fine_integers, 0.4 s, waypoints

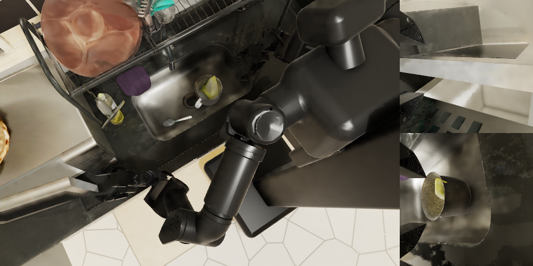R 310 -1 79, 13 63 -76, -98 20 0, 68. L 172 725 143, 42 82 -38, 89 -45 1, 73. Camera -89 431 1216, 21 -13 -97, -52 -85 0
31048,-137,7929,-16014,19687,5901,6769,17196,72503,14313,-18867,-11766,-12708,7335

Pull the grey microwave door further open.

31072,-151,7919,-16020,19692,5891,6808,17442,73947,14512,-18881,-11523,-12675,7464
